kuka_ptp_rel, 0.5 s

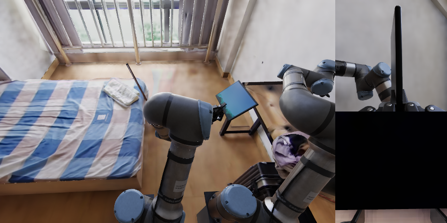R joints -125 -125 -70 -76 90 55, 510 -738 8, -1 0 -100, -100 2 1, 87. L joints -112 -129 -122 -60 -57 35, 471 -279 91, 32 -71 63, 12 69 71, 9. Camera -117 76 769, 63 -4 -77, -5 -100 1

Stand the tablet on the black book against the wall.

R: PTP_REL {A1 2.84, A2 6.54, A3 9.54, A4 -13.49, A5 -3.99, A6 2.76}
R: GRIP(87.6)
L: GRIP(0.3)
